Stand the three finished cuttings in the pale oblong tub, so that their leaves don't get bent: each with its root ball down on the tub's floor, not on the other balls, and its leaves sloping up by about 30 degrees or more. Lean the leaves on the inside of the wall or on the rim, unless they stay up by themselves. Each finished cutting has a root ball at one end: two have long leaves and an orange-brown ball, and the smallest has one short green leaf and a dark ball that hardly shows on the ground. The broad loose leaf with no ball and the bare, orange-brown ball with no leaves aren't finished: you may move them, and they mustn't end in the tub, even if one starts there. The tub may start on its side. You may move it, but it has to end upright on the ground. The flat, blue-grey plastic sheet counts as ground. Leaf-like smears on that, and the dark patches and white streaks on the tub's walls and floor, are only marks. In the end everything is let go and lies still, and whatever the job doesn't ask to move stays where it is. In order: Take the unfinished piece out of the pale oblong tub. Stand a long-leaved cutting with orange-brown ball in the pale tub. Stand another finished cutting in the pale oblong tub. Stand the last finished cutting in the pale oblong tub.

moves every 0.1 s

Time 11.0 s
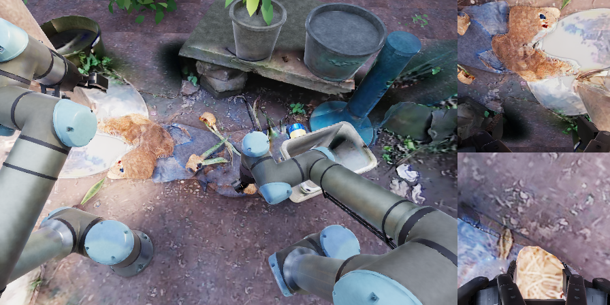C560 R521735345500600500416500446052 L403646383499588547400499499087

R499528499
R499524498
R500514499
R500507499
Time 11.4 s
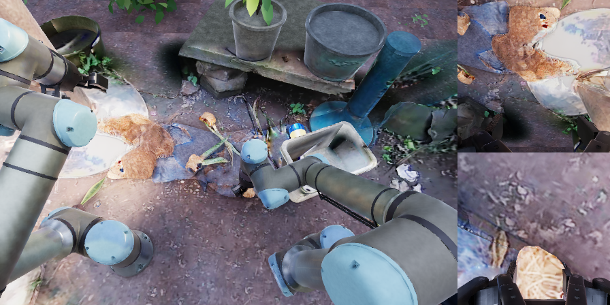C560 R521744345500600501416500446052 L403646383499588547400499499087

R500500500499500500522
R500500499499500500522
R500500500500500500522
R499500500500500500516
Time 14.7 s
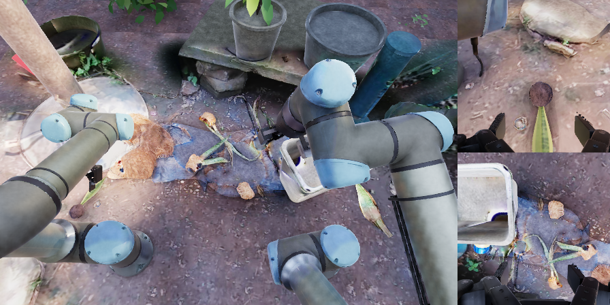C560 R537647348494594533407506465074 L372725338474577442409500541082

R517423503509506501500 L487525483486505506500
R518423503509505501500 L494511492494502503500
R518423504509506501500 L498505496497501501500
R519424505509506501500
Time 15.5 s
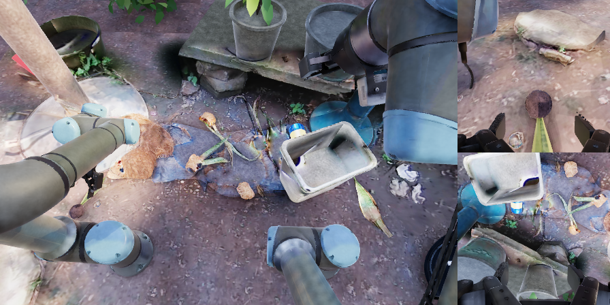C560 R551592351499582557402510483074 L369729335469571436410500544082

R529441506518511499500
R525464505515510499500
R519479503513508499500
R509496502506504500500
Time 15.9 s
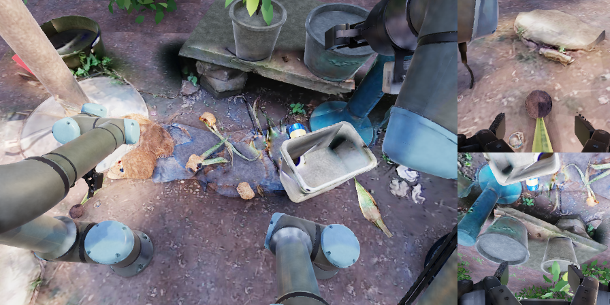C560 R559579353507571570401513497074 L369729335469571436410500544082

R505499501503501500500
hold
hold
hold
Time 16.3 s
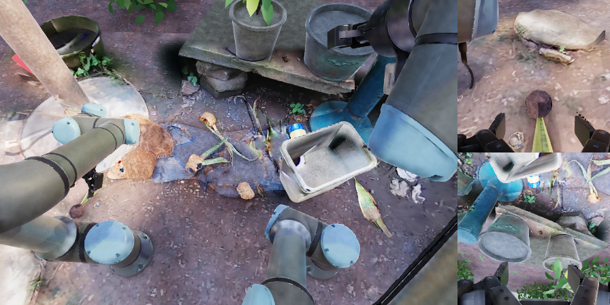C560 R559579353507570571401512497074 L369729335469571436410500544082

hold
hold
hold
hold
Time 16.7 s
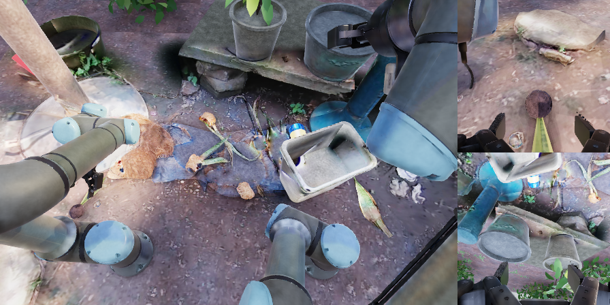C560 R559579353507570571401512497074 L369729335469571436410500544082

hold
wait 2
L497505496
L494511491
L488522482
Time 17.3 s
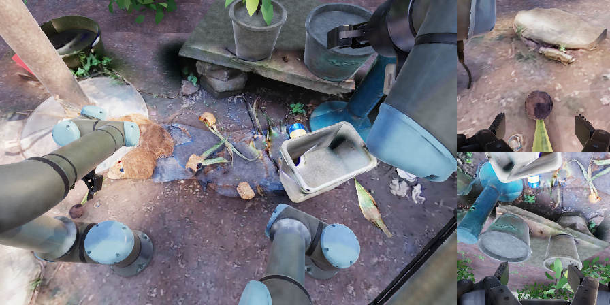C560 R559579353507570571401513497074 L369731334469571437410500544082

L484528476
L485528475
L487523478
L491518483
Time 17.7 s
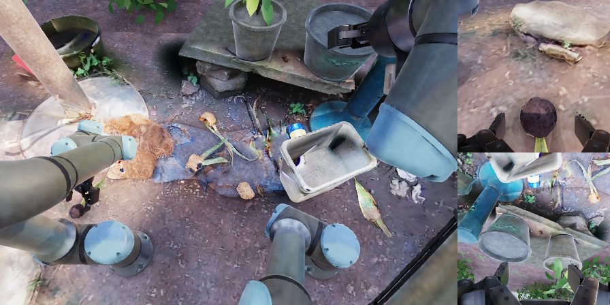C560 R559579353507570571401513497074 L364740326469571437410500544082

L492516486
L496509492500500501460
L498504496500500501460
L499500499500500501460
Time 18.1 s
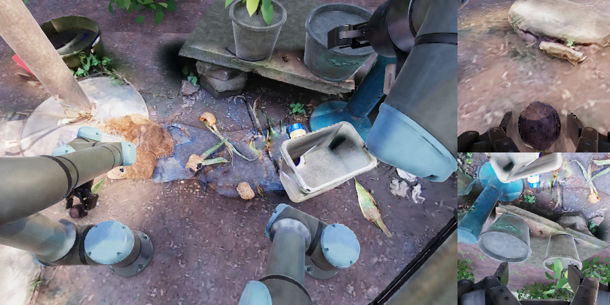C560 R559579353507570571401513497074 L362744322469571437410500544066

L499500500500500500460
L499500500500500500460
L500500500500500500460
L500500500500500500461
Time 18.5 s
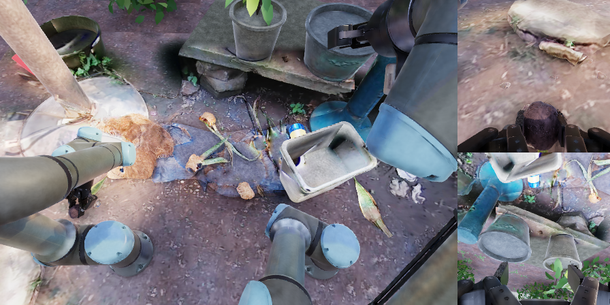C560 R559579353507570571401513497074 L362744322469571437410500544038

L500500500500500500461
L500500500500500500461
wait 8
L500490500
L500480499
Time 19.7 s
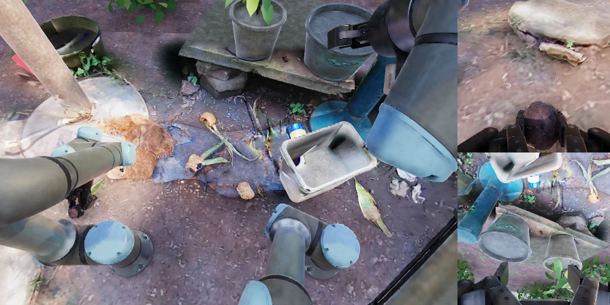C560 R559579353507570571401513497074 L362742322469571437410500544038

L507463502504497498490
L514454503507494497490
L529443507514491494490
L539439507517489493490
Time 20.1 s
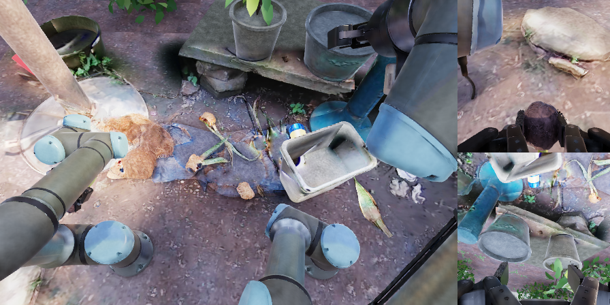C560 R559579353507570571401513497074 L369725323477578442407500537038

L553442511519489493490
L560448512517489495490
L567457513515490496490
L570461513514491496490
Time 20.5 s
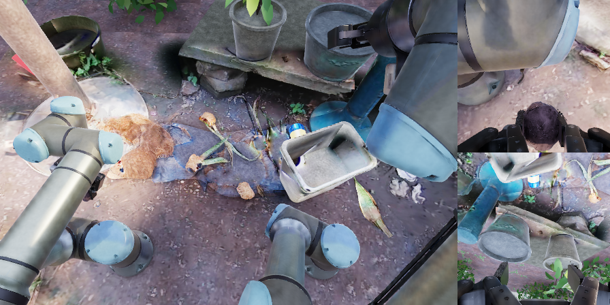C560 R559579353507570571401513497074 L391707327489590458403499524038

L573468513513492497490
L574470513513492497490
L575474513513492498490
L576475514513492498490
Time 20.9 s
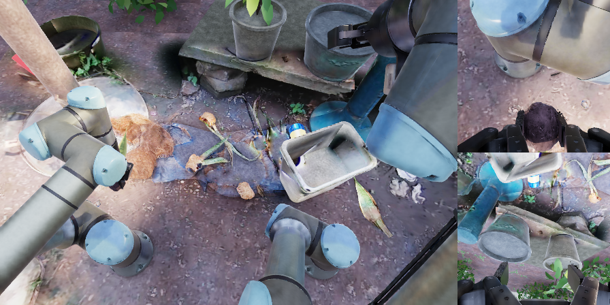C560 R559579353507570571401513497074 L417697332495596473401499515038

L577478514512493498490
L577479514511493498490
L578481514511493499490
L578483514511493500490
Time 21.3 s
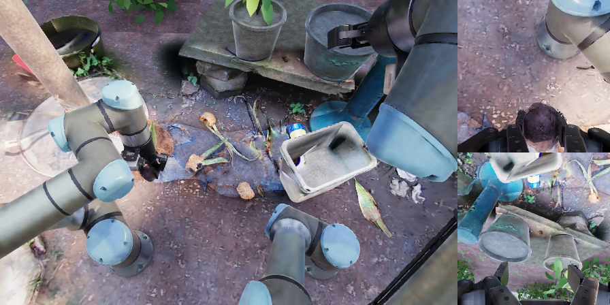C560 R559579353507570571401513497074 L442691337499599485400500507038

L579485514511494500490
L578486514511494499490
L579487514511494500490
L578488514511493500490
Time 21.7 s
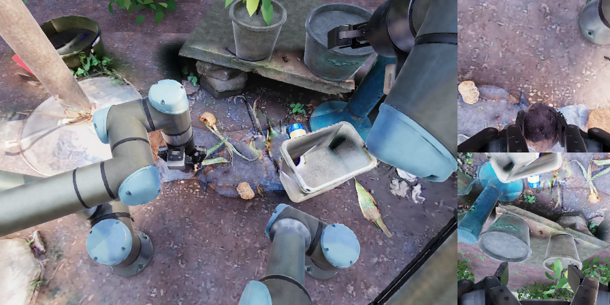C560 R559579353507570571401513497074 L474685343499600500400499498038

L579489514511493501490
L579490514511493500490
L580491514510494500490
L579492514510494501490
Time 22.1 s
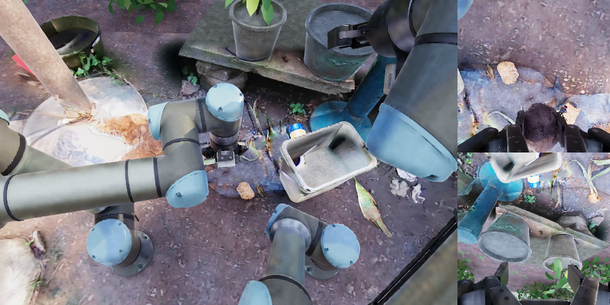C560 R559579353507570571401513497074 L498682347498599512400500490038

L579493514510493501490
L580494514510493501490
L580496514508493501490
L580496514507493501490
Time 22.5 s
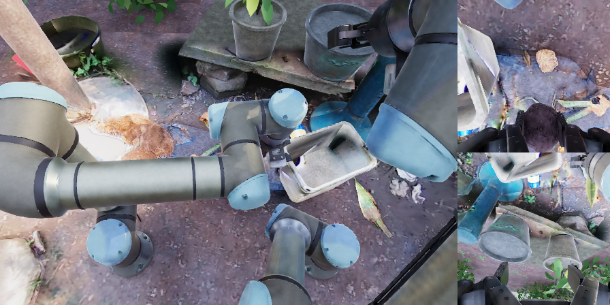C560 R559579353507570571401513497074 L531680353495597524402500481038

L579498514506493502490
L579499514506493501490
L579501514505492501490
L579502514503491501490
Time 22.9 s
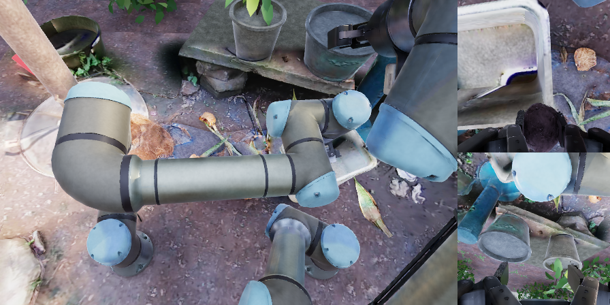C560 R559579353507570571401513497074 L559679358491595530404500472038

L574503513502492501490
L569504512501492500490
L551503510501494500490
L537503508500495500490
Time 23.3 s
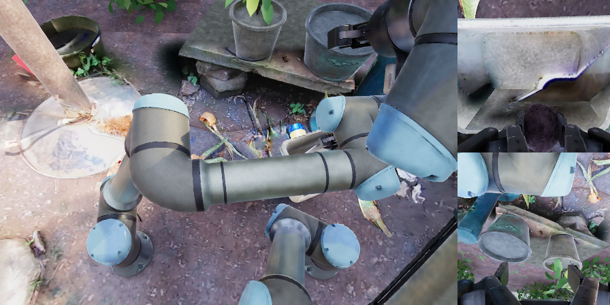C560 R559579353507570571401513497074 L582680362488595530407500464038

L516502504
L506501503
L499501501
hold
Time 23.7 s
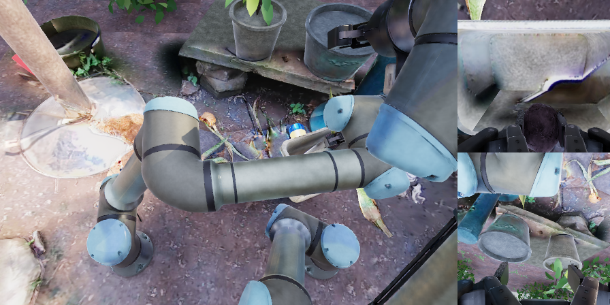C560 R559579353507570571401513497074 L585681363487595530407500462038

hold
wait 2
L500509501
L500518501
L500540500
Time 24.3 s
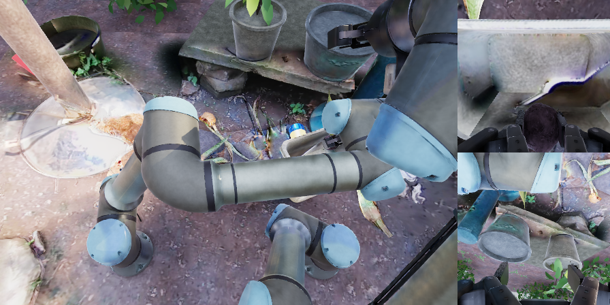C560 R559579353507570571401513497074 L585685363488595530407500462038

L500554500
L499566500
L500567500
L500556500
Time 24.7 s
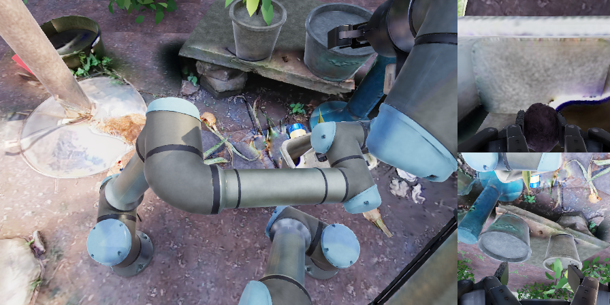C560 R559579353507570571401513497074 L585707363488595530407500462038

L500543500
L500529500
L500524500
L500513500
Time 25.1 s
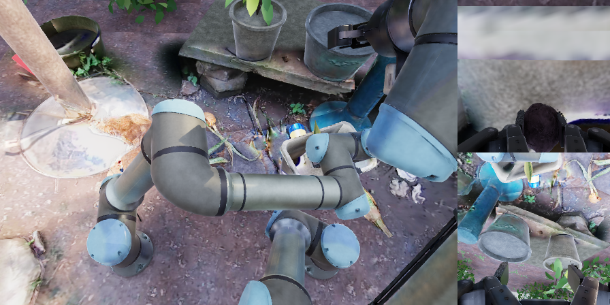C560 R559579353507570571401513497074 L585717363488595530407500462038

L500507500
L500502500500500500519
L500502500500500500519
L499502500500500500519
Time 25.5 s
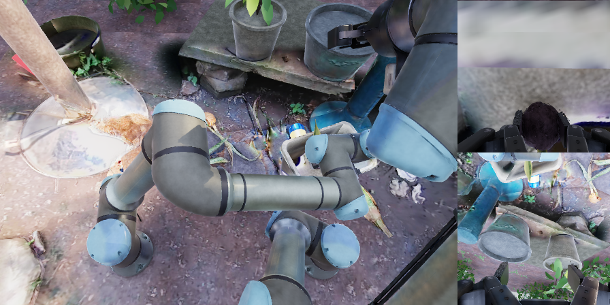C560 R559579353507570571401513497074 L585718363488595530407500462049

L499501500500500500514
hold
hold
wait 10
L502491497
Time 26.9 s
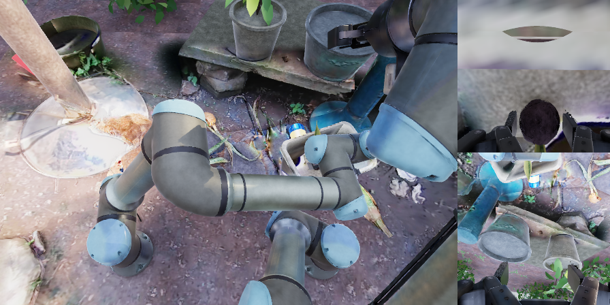C560 R559579353507570571401513497074 L585719363488595530407500462057

L503482493
L506465487
L508455483
L510439479
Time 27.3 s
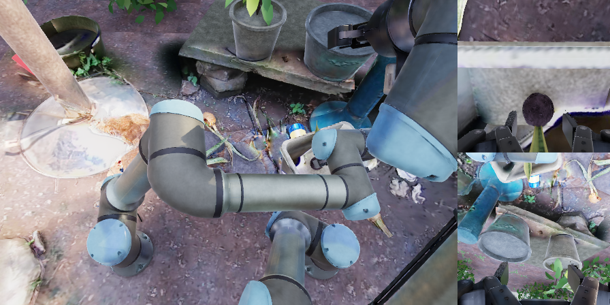C560 R559579353507570571401513497074 L586709360488595530407500462057

L510431477
L489434484502492502530
L468445493504483503530
L441470507507473504529
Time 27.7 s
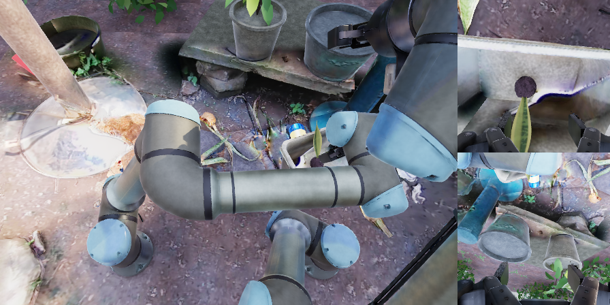C560 R559579353507570571401513497074 L581685354481593531413499450076

L431486515507471504517
L422502521507470505505
L422504522506472506500
L422509521505473506500
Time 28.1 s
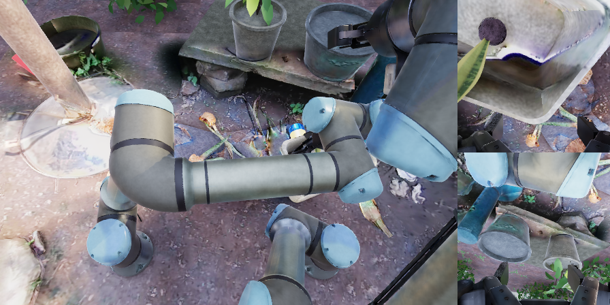C560 R559579353507570571401513497074 L553684361464589528437499422087

L422510521504474506500
L422514521503474506500
L423516520503474506500
L424521520503474507500
